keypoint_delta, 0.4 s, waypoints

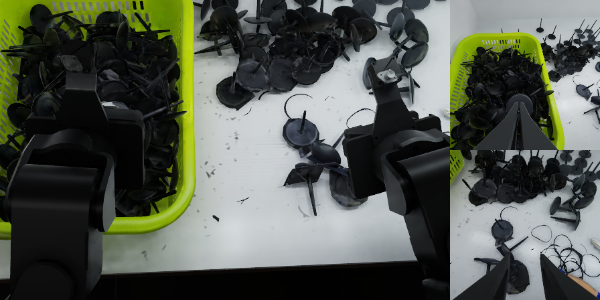R 161 687 377, -18 71 68, 96 -4 29, 35. L -118 585 346, 5 57 82, 100 1 -7, 2. Camera 780, 0 89 46, 100 0 0

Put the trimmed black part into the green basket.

R472490521490514477497516486 L461517506488496505497496503
